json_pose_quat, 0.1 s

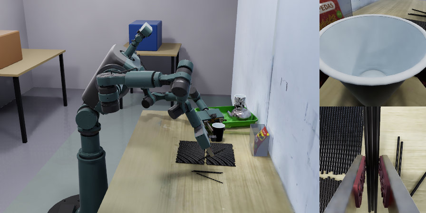R 674 -276 81, 46 -2 -89, -7 -100 -2, 12. L 762 42 65, 32 -88 -34, -94 -34 -1, 67. Base. Camera 387 -1815 881, 2 94 -34, 100 -3 0
{"right": {"position": [0.674, -0.276, 0.081], "rotation": [0.001, 0.971, -0.037, 0.234], "gripper": 0.012}, "left": {"position": [0.762, 0.042, 0.065], "rotation": [0.327, 0.670, -0.473, 0.470], "gripper": 0.067}, "base": [0.000, 0.000, 0.000]}

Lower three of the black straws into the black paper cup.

{"right": {"position": [0.675, -0.273, 0.093], "rotation": [-0.001, 0.961, -0.022, 0.276], "gripper": 0.009}, "left": {"gripper": 0.066}}
